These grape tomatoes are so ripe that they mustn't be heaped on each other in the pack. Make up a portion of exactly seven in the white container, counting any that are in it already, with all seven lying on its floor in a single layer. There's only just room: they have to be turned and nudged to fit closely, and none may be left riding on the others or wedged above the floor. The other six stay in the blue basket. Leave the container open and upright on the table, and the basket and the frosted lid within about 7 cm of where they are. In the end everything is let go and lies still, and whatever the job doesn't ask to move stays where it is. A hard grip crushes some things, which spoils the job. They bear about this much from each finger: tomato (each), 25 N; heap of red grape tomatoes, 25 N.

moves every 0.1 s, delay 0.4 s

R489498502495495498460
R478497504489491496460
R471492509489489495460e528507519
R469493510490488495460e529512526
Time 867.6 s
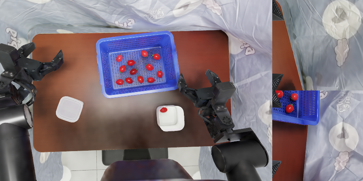C588 R561657277488558580599501514103e579569157 L418659300519560578597503474104e437586176

R469497510489487495475
R470499511489488495485
R470501512490488495495
R471503512490488494500
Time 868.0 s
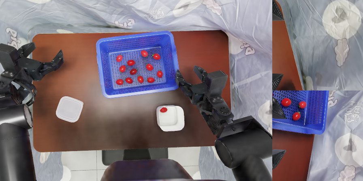C588 R552658277482573566596498528058e585572163 L418659300519560578597503474104e437586176

R472506512490488493500
R473507514490487493500
R474511512489487493500
R476512512490488492500
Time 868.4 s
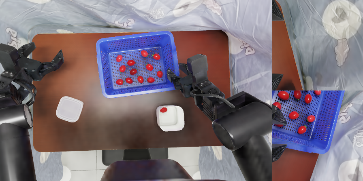C588 R541661278479585548590497544043e588580178 L418659300519560578597503474104e437586176

R476514511489488492500
R477515510489489492500
R486508511495493495500
R488508507495494496500
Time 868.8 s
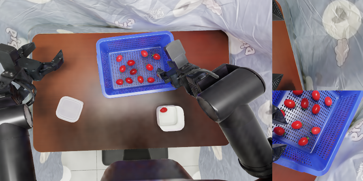C588 R531666280483594530581496559043e584588199 L418659300519560578597503474104e437586176

R490512502493494494500
R491510507494494494500e500489552
R499506511496495494500e499490542
R502506511497495494500
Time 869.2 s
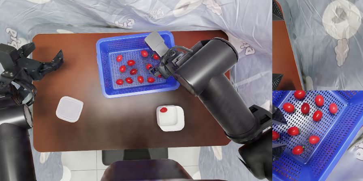C588 R525672282487598516573498569043e579590219 L418659300519560578597503474104e437586176

R498506505496496495500
R495505503496496496500
R497504505497496496500
R496505503496496497500
